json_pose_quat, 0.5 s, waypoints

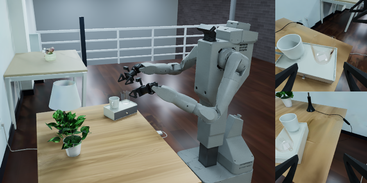R 642 -424 192, 84 34 -42, 38 -93 0, 90. L 638 -161 183, 49 -77 -41, -84 -54 0, 89. Camera 1330 1676 912, -34 -87 -34, -93 37 0
{"right": {"position": [0.642, -0.424, 0.192], "rotation": [0.103, -0.828, -0.163, -0.527], "gripper": 0.090}, "left": {"position": [0.638, -0.161, 0.183], "rotation": [0.259, 0.736, -0.404, 0.478], "gripper": 0.089}}

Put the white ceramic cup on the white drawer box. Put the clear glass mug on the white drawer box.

{"right": {"position": [0.643, -0.426, 0.193], "rotation": [0.106, -0.825, -0.165, -0.530]}, "left": {"position": [0.637, -0.161, 0.178], "rotation": [0.263, 0.737, -0.404, 0.473], "gripper": 0.090}}
